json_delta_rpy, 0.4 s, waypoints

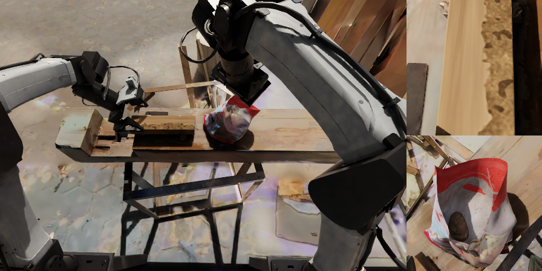R 398 -123 226, 38 -22 -90, -68 -72 -11, 69. L 421 171 76, 3 -66 -75, -100 -6 2, 97. Camera 53 -39 585, 50 2 -86, 2 -100 -1

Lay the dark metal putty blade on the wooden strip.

{"right": {"position": {"x": 0.1, "y": 0.0, "z": 0.1}, "grip": 0.70}, "left": {"position": {"x": 24.9, "y": -4.4, "z": 17.0}, "rotation": {"roll": 5.4, "pitch": 3.5, "yaw": 21.0}, "grip": 1.00}}
